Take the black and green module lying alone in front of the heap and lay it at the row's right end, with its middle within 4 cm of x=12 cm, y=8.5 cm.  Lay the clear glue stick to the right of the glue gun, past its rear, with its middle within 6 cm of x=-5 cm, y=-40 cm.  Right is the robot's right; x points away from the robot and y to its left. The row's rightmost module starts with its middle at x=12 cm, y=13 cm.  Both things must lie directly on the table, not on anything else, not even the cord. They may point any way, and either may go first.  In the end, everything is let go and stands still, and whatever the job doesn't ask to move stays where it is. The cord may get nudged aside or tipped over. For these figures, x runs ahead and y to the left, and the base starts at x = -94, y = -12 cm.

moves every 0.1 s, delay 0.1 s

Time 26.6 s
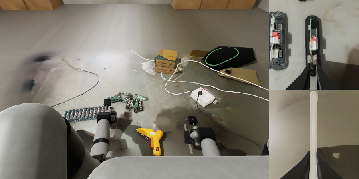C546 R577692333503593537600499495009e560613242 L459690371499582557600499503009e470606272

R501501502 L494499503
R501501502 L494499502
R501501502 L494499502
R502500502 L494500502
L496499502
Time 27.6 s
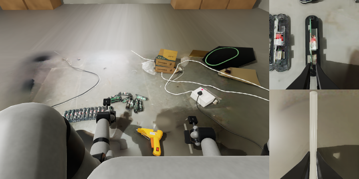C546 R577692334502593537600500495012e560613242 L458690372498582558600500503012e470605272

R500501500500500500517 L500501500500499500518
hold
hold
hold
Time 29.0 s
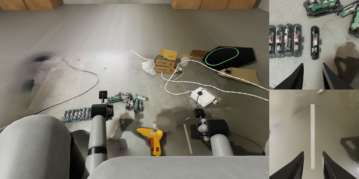C546 R578669330503592538600499494029e562613235 L457667366497581559600500506029e470611258

R500500497 L504501496
R500501498 L504503497
R500501498 L504502498
R500501498 L505502498
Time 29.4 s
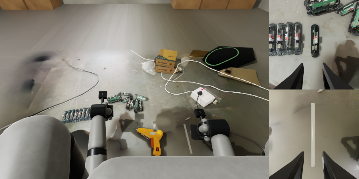C546 R577669329503593537600499494029e562613235 L457666365496581558600500506029e470611257

L505502498
L503502498
L501502499
hold
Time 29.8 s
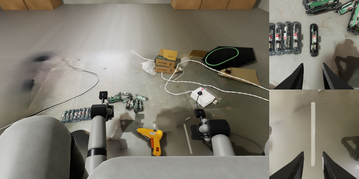C546 R578669329502593537600500495029e563613234 L458666365497581558600500505029e470611257

hold
hold
hold
hold
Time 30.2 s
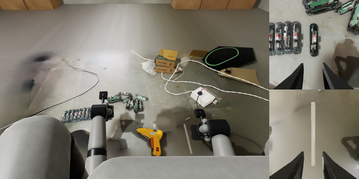C546 R578669329502593537600500495029e563612234 L458666365497581558600500505029e470611257

hold
hold
hold
hold
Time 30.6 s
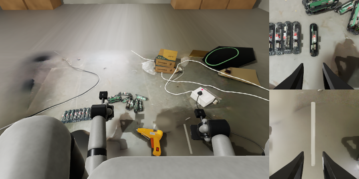C546 R578669329502593537600500495029e563612234 L458666365497581558600500505029e470611257

hold
hold
hold
hold
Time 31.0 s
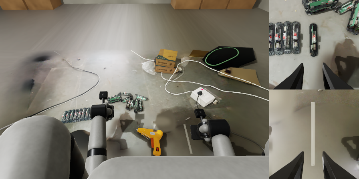C546 R578669329502593537600500495029e563612234 L458666365497581558600500505029e470611257

done
